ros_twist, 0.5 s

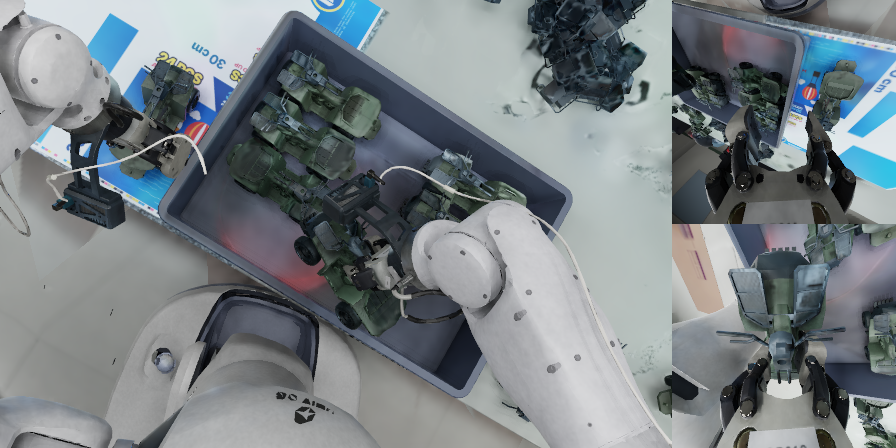R 305 -22 226, -20 33 -92, 75 -56 -36, 27. L 358 282 219, -6 -38 -92, 1 93 -38, 65. Camera 273 104 956, 11 -11 -99, 34 -93 14

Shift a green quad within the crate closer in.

right_twist: {linear: {x: -0.047, y: -0.138, z: 0.002}, angular: {x: -0.28, y: -0.24, z: 0.50}}
right_gripper: {position: 0.000}
left_twist: {linear: {x: 0.080, y: 0.072, z: -0.081}, angular: {x: 0.39, y: -0.09, z: -0.07}}
left_gripper: {position: 0.056}
